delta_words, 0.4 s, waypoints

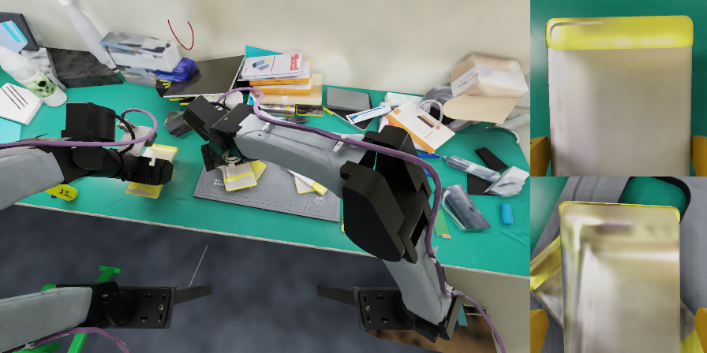R -88 504 307, -12 91 40, 96 0 28, 93. L -299 492 260, 8 91 40, 98 0 -19, 84. Camera 552, 0 90 43, 100 0 0

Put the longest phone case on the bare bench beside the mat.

R right 1 down 16 near 1 tipnear 1 tipright 1 open 1 L right 0 close 13
